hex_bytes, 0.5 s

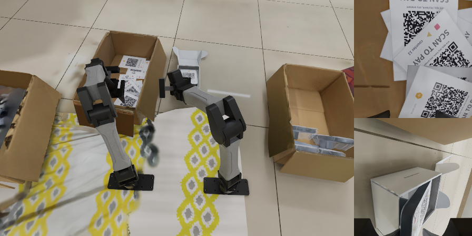R 82 775 633, 5 63 77, -3 -77 63, 36. L -304 851 562, 17 96 20, 98 -16 -7, 74. Camera 878, 2 88 48, 100 -2 0

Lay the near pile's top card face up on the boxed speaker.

8088167AEA098098078198068027F9800800800000
